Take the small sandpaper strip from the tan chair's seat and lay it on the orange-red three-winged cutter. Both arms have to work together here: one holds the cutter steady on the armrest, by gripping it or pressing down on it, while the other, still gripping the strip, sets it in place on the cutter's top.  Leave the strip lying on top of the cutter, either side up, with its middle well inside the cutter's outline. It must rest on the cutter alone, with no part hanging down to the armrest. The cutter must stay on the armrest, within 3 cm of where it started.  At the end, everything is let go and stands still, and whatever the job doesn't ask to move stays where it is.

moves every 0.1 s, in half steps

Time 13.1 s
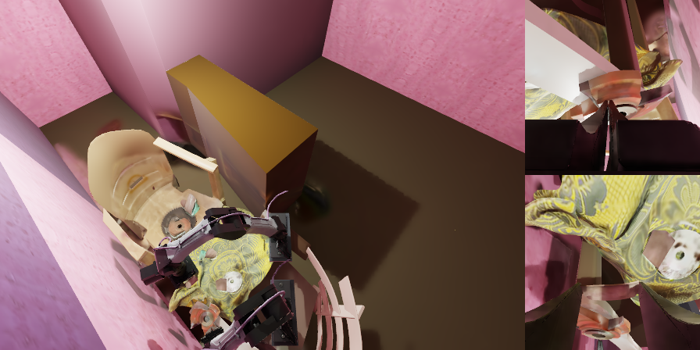C556 R427775302500599511578494563054 L453781260478595522409488460001

R517422426500512514490 L506508503
R519434424500514512490 L504506503503500496500
R523448424501514510490 L506506503
R527462425501514506490 L506508503
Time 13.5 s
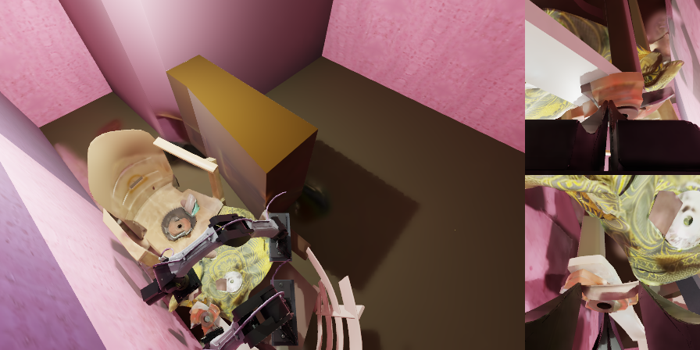C556 R434769290500599513579492560054 L453782260478595522409489459001

R528482429504514503490 L505510505503500494500
R525496437504514501490 L507512505503500494500
R522500445504512501490 L507512505503500494500
R517494454502512502490 L509514505503500492500
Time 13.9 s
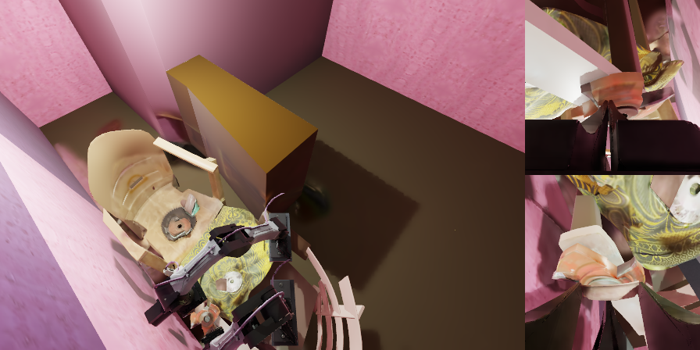C556 R440771280504598517581487557054 L453782260478595523409489459001

R507486465499510506490 L509514505503502492500
R502488472499508508490 L507514505501502492500
R499490478499506508490 L510514503501502494500
R501494480499504508490 L510514503499502494500
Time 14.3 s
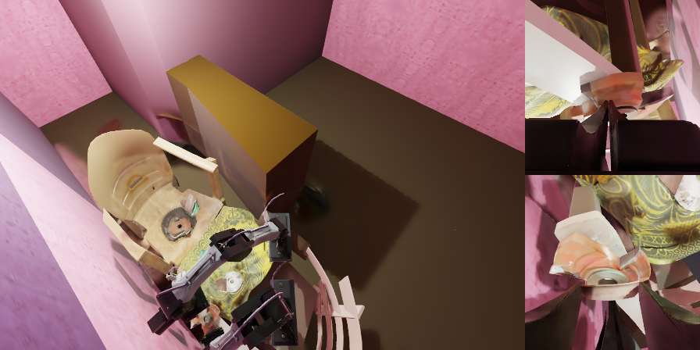C556 R442773276505598518582486555054 L453782260478595524410490458001

R498494484501502508490 L510514503499502494500
R498494484501502508490 L510514503499502494500
R496496483501502508490 L510514503499500494500
R494494483499502510490 L510514503499500494500
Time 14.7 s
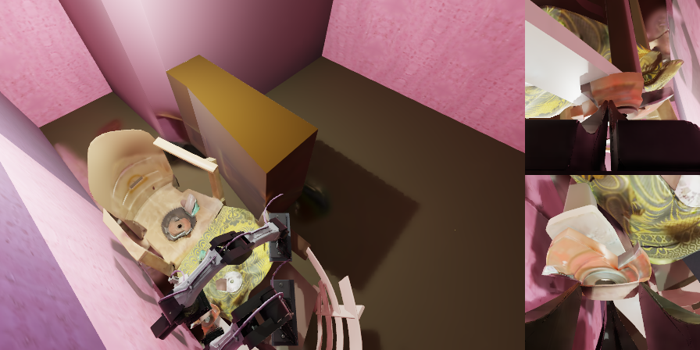C556 R444775274505598520582484554054 L453782260478595524410490458001

R492490485499502510490 L510514503499502494500
R490486488499502510490 L510514503499502494500
R489486492499502508490 L510514503499502494500
R487484494497502508490 L510514503499502494500
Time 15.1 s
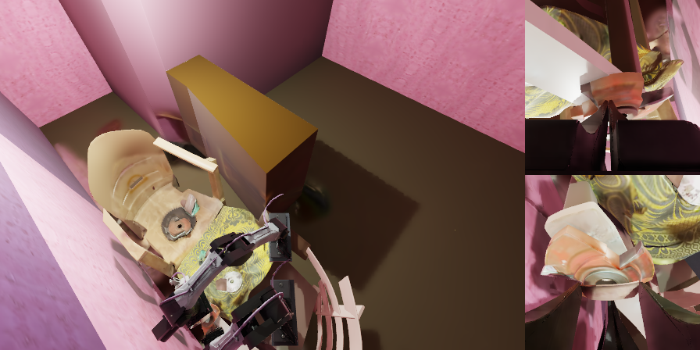C556 R444776273504598521583485554054 L453782260478595524410490458001

R487480494497500510490 L510514503499502494500
R487480494497500510490 L510514503499502494500
R489480494497500508490 L510514503499500494500
R491480495497500508490 L510514503499500494500
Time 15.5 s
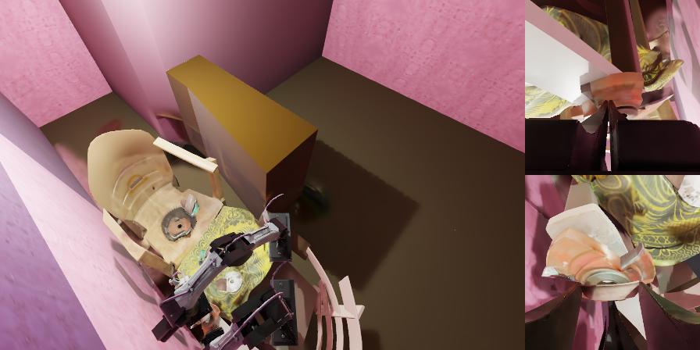C556 R444776274504598521583485554054 L453782260478595524410490458001

R491480493495500507490 L510514503499502494500
R493480493497500506490 L510514503499502494500
R497480495 L510514503499502494500
R497482495 L510514503499502494500
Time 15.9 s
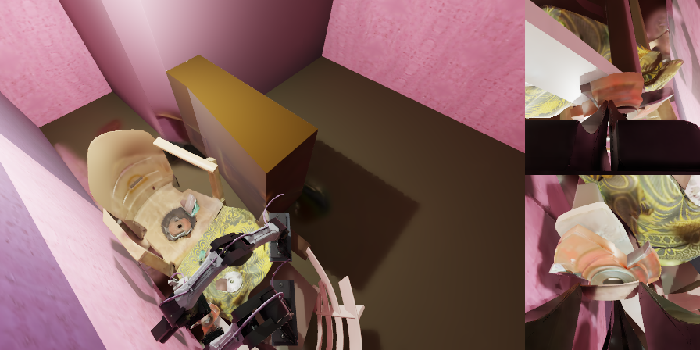C556 R443776273501598520583488554054 L453782260478595524410490458001

R500488500 L510514503499502494500
R500488500 L510514503499502494500
R500490500 L510514503499500494500
R502494502 L510514503499500494500
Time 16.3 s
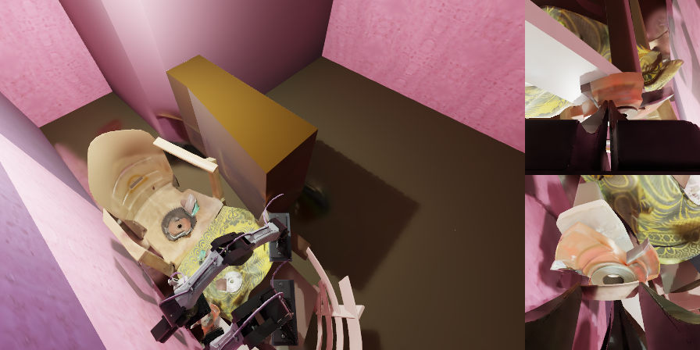C556 R443774273501598520583488554054 L453782260478595524410490458001

R500496500 L510514503499502494500
L510514503499502494500
L510514503499502494500
L510514503499502494500
L510514503499502494500
R500506500506500501490 L510514503499500494500
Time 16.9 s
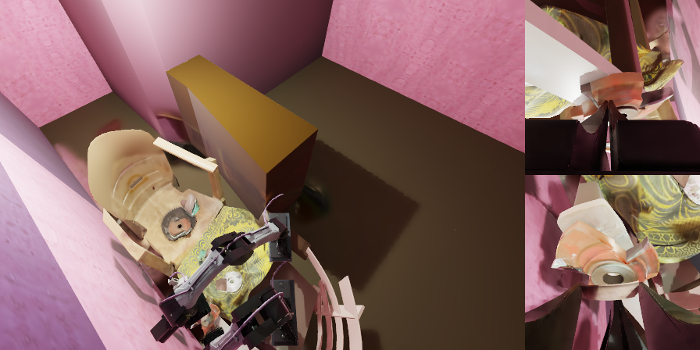C556 R443774273501598520583488554054 L453782260478595524410490458001

R500508502510500503490 L510514503499502494500
R498514500516500504490 L510514503499502494500
R501526504520500503490 L510514503499502494500
R499540504518500501490 L510514503499502494500
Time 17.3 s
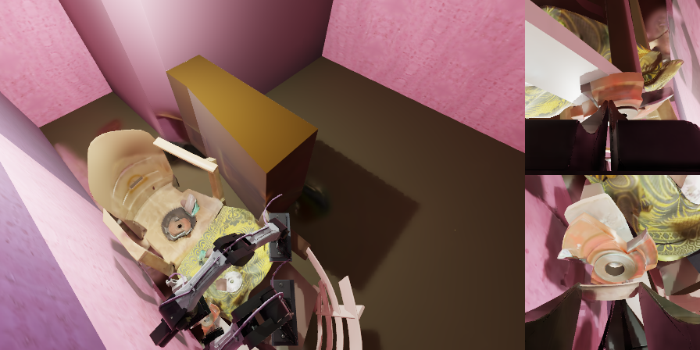C556 R442770272496597523583490554054 L453782260478595524410490458001

R505558511517500496490 L510514503499500494500
R506558513513500494490 L510514503499500494500
R506556513513500492490 L510514503499502494500
R508558515514500490490 L510514503499502494500
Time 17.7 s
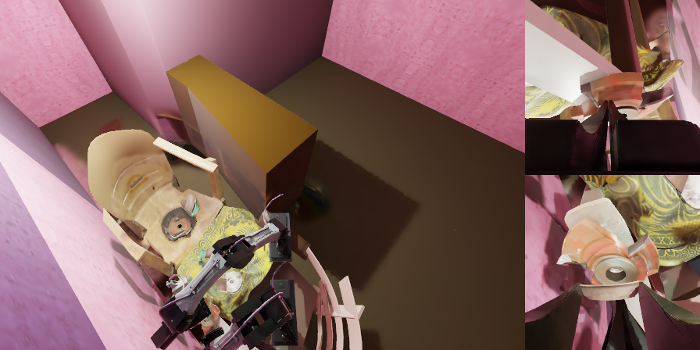C556 R442772272496596526583489554054 L453782260478595524410490458001

R508558513512500490490 L510514503499502494500
R510556514512500490490 L510514503499502494500
R510554512511500491490 L510514503499502494500
R509554511511500491490 L510514503499502494500
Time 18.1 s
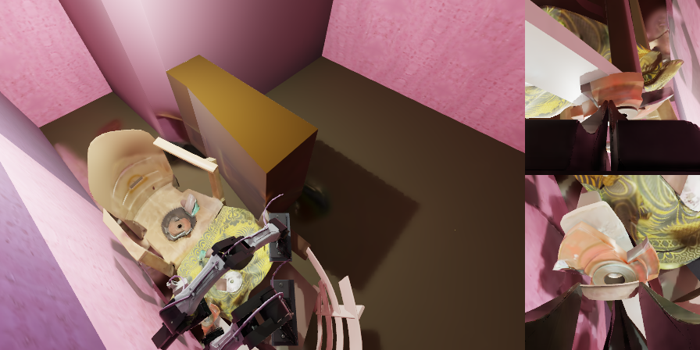C556 R442774272497596528583487554054 L453782260478595524410490458001

R509552511511500491490 L510514503499500494500
R509550511509500491490 L510514503499500494500
R509544511509500491490 L510514503499502494500
R509542509509500493490 L510514503499502494500
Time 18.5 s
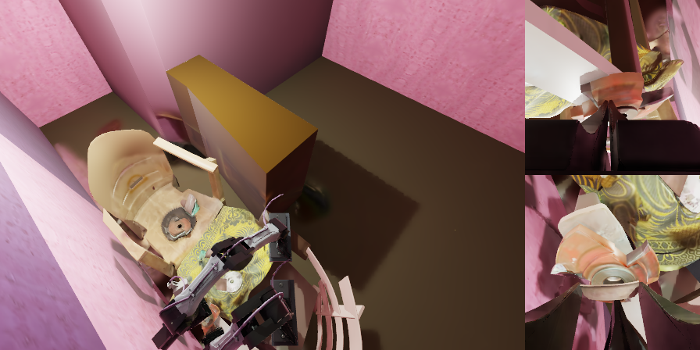C556 R443775273498596529583486554054 L453782260478595524410490458001

R509542509507500493490 L510514503499502494500
R507536509507500493490 L510514503499502494500
R505524507505500495490 L510514503499502494500
R503514505 L510514503499502494500
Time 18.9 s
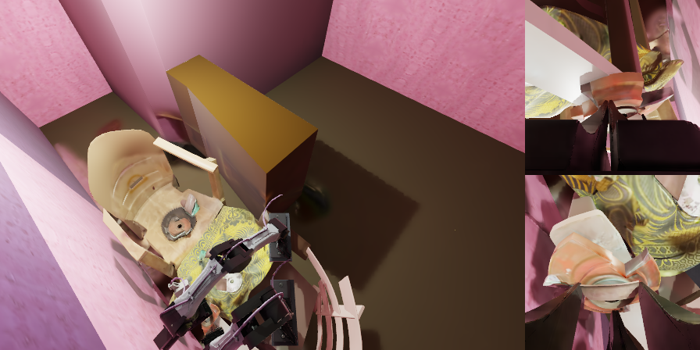C556 R443779273500595531583483553054 L453782260478595524410490458001

R503512505 L510514503499500494500
R503510505 L510514503499500494500
R503510505 L510514503499502494500
R503510505 L510514503499502494500
R504510503 L510514503499502494500
R504510503502500498525 L510514503499502494500
R504510503502500498525 L510514503499502494500
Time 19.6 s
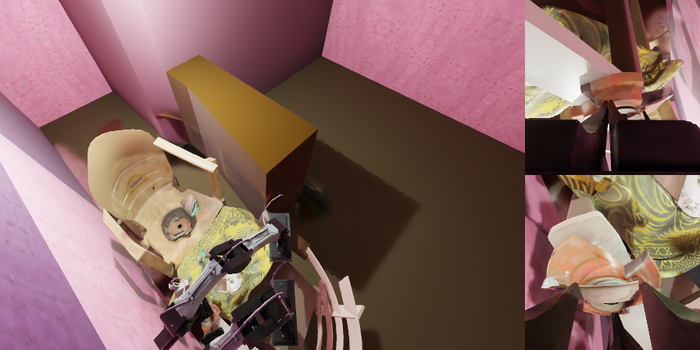C556 R444780274500595532583482553068 L453782260478595524410490458001

R502504502500500498517 L510514503499500494500
L510514503499502492500
L510514503499502492500
L510514503499502494500
R498484498 L510512503499502494500
R497470495 L510512503499502494500
R492438501497500504500 L512466502499502494500
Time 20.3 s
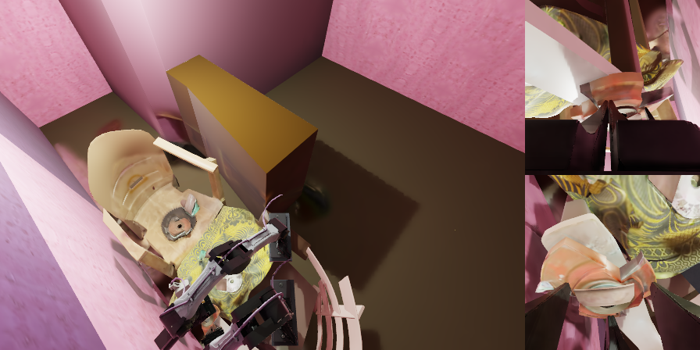C556 R444779275502594534582479553077 L454782260479595525410491458001

R484410502495500507500 L514418500499502494500
R475404519492500513500 L519396491
R464410525487500520500 L506398475488502512500
R465416535487500520500 L515422476488502510500
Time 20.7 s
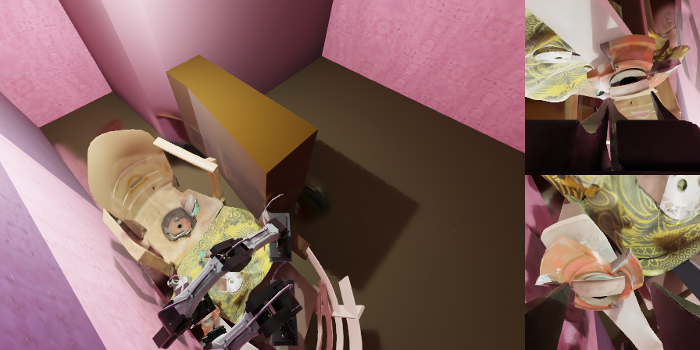C556 R444774277501594535582479553077 L458769261483595527410496457001

R465414535487500518500 L521444483491504507500
R467420532489500519500 L510462487491506507500
R472428528490498517500 L500474486491506507500
R476432525492498517500 L497482490493504505500
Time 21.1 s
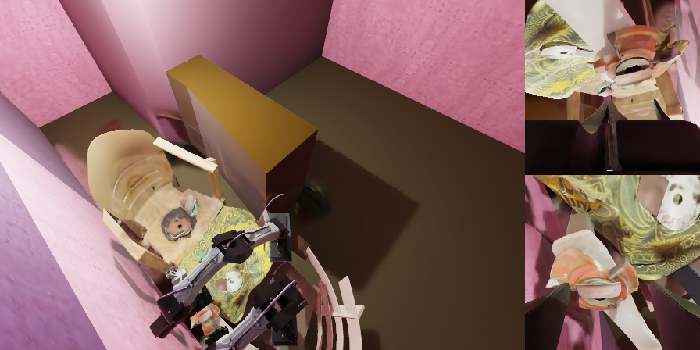C556 R441769282498594533583484553077 L460765260482595526409495458001

R477434523492498515500 L499484490493504505500
R477434521490498515500 L497484490493502505500
R477436519490500515500 L497484492493502505500
R477436519490500515500 L497486492494502503500
